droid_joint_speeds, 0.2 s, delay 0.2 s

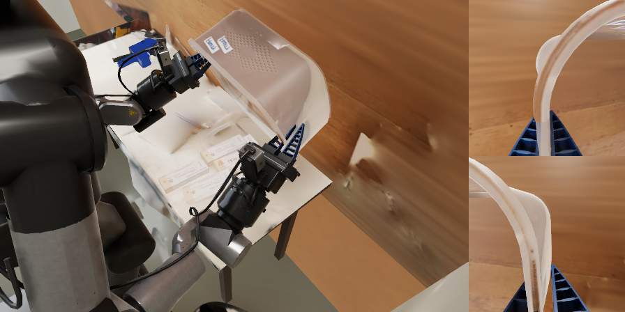R joints 11 -31 13 -101 153 45 78, 414 -252 337, 87 17 47, 13 -98 12, 11. L joints -2 19 -33 -99 -145 38 -57, 438 78 343, 83 -28 49, -27 -96 -10, 9. Camera 28 -535 806, 39 50 -77, 79 -61 0

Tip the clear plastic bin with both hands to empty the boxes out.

[0.02, -0.02, -0.03, -0.09, -0.04, -0.16, 0.01, 1.00, 0.02, -0.01, 0.04, -0.07, 0.04, -0.13, 0.01, 1.00]
